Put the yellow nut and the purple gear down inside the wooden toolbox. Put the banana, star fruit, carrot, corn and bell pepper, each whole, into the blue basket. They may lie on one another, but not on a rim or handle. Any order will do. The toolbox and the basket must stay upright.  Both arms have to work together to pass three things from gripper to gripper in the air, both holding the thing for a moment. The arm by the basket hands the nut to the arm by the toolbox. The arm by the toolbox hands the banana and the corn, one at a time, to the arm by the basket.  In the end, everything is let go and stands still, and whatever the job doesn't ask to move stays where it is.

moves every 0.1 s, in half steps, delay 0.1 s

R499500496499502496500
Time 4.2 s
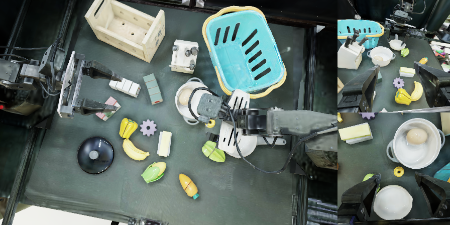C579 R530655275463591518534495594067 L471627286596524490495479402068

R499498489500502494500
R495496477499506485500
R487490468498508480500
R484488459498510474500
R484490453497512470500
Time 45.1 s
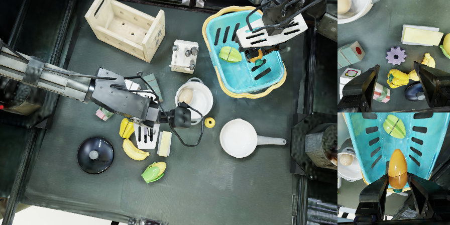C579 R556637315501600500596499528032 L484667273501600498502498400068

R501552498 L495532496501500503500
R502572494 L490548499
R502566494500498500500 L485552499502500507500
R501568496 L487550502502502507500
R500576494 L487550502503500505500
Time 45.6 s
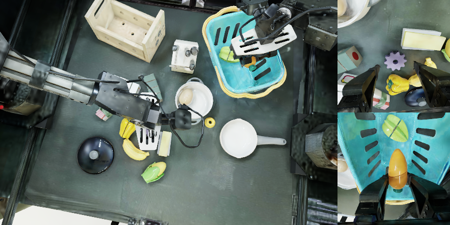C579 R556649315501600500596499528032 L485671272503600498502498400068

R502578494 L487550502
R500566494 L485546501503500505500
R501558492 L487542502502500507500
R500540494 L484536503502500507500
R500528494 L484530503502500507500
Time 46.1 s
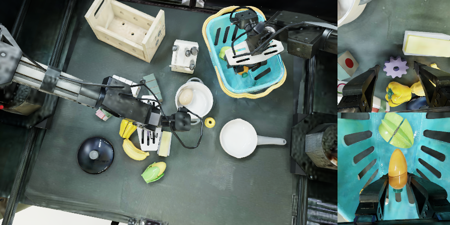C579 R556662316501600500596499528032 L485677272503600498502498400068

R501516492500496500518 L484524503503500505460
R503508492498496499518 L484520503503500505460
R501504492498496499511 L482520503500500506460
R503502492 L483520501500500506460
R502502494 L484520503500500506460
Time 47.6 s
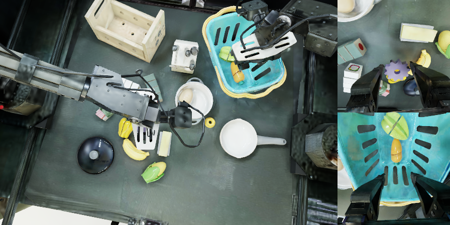C579 R556644312500600503595499532049 L483656272500600499504499400051

R454434417514486509500 L494398525496472499490
R455464420515488507500 L492420544496472499490
R461486422513490506500 L493434554496472499490
R477494448509492503500 L496460539498480499490
R480500447508492503500 L494476549498480499490
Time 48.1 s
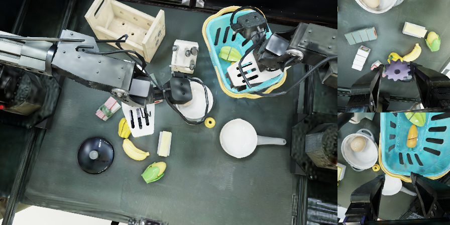C579 R547636295495599511592500539049 L482637279503600496522496403051

R477506442509492505500 L490488562496478501490
R468510424511490506500 L486488580496472501490
R476504446509490505500 L486498561497480501490
R478514451509490505500 L485506558497480501490
R478526451509492503500 L483512564497480503490
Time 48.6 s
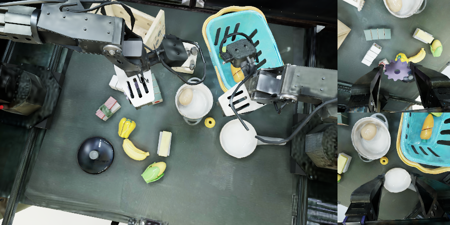C579 R542639284493598516591500542049 L481633291506600494536493407051

R469534435509490503500 L481516582497474503490
R478528453506492502500 L484514562497480503490
R483544467508492503500 L485514558497482501490
R486562479510492501500 L483514564497480501490
R482576473510490501500 L482514580496476501490
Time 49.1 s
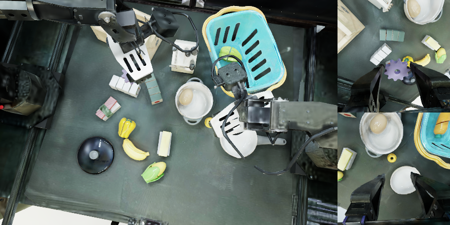C579 R537647275489597521589500545049 L478634305509599494550490414051

R488552479506490500500 L484516560497482503490
R492548491506492502500 L485516558497482503490
R496554499508492503500 L484514562495480503490
R497566501508492501500 L481516578496474501490
R498554499506492500500 L479516590496472501490
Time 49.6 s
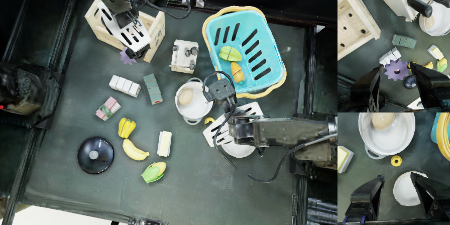C579 R535659274486596525587500549049 L476634320511599493564487424051

R501540498504494499500 L480518586493474502490
R501532496 L481518582493474502490
R503520497 L490518556495482503490
R503512497 L490518556495482503490
R503506497 L491520565496480501490
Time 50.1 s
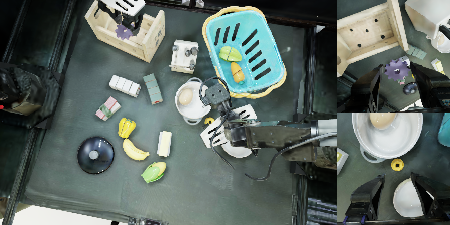C579 R534665274485595527586500550049 L472635335513599492576485437051

R504504495 L490522577496476501490
R504504495 L491520560496482501490
R504504495 L493526546496486501490
R504504495 L496530539496488501490
R504504495 L496530537496488501490
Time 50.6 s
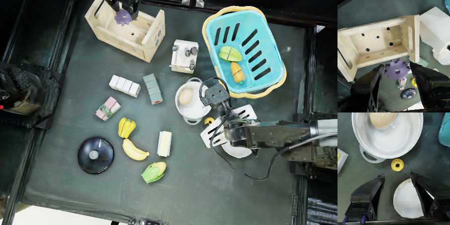C579 R534665274485595527586500550049 L470638347516598493583483448051

R504504495 L494528536495488503490
R501502496 L494526530495490503490
L496522520497492501490
L497522516497494501490
L497528509497494503490
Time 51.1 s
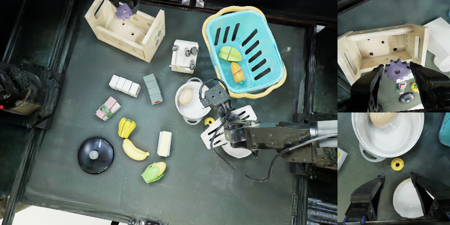C579 R534665274485595527586499551049 L470640353517598493586482453051

L496532507495494503490
L496534507495492503490
L492532506494494504490
L493528502496496505490
L494524500496496505490
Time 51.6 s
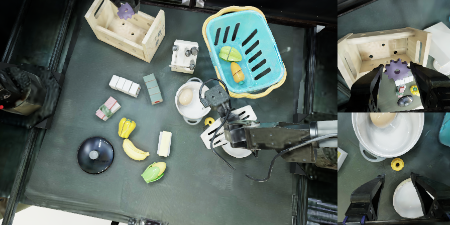C579 R534665274485595527586499551049 L470642354518598493588481456051

L492522499497498503490
L492520497496498505490
L492518497496498505490
L494518498
L494518498
L494518498
L494518498
L492518497
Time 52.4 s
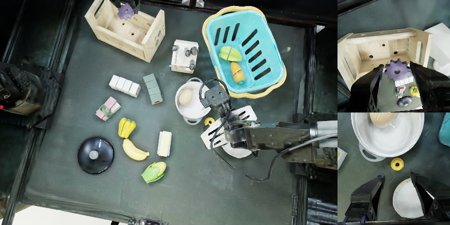C579 R534665274485595527586499551049 L470643354518598493588481457051

L494516498
L496510499
L496508499
L496508499
L496508501
L496508499
L496508499
L496508499
L496506499
L496508501
L497506501
